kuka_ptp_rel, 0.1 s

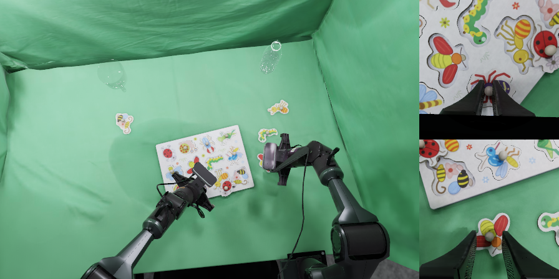R joints -3 111 -63 34 48 -105, 352 -216 37, 8 41 -91, 98 -19 0, 26. L joints -41 108 -58 -8 23 11, 294 24 20, 23 -26 -94, -74 -67 0, 11. Camera 251 -7 1037, 19 -2 -98, -10 -100 0

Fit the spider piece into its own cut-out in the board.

R: PTP_REL {A1 0.25, A2 0.38, A3 0.48, A4 0.50, A5 -0.77, A6 -0.57}
R: GRIP(27.5)
L: PTP_REL {A1 0.00, A2 -0.01, A3 0.06, A4 -0.03, A5 -0.02, A6 0.00}
L: GRIP(28.3)
